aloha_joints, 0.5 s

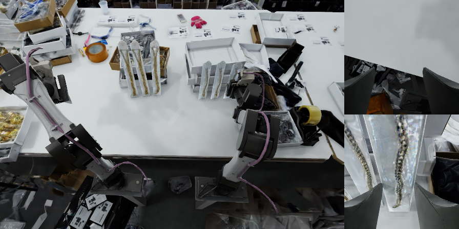R joints -15 98 44 46 -23 -4, 473 -291 145, 98 14 -14, 15 -99 1, 45. L joints 47 89 103 -76 14 23, 239 445 270, 48 17 -86, 34 -94 1, 70. Camera -153 -22 878, 51 3 -86, 5 -100 0
[0.814, 1.546, 1.794, -1.333, 0.239, 0.408, 0.80, -0.270, 1.719, 0.763, 0.806, -0.406, -0.069, 0.52]

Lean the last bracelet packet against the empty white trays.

[0.814, 1.546, 1.794, -1.333, 0.239, 0.408, 0.80, -0.255, 1.820, 0.808, 0.866, -0.391, -0.065, 0.32]
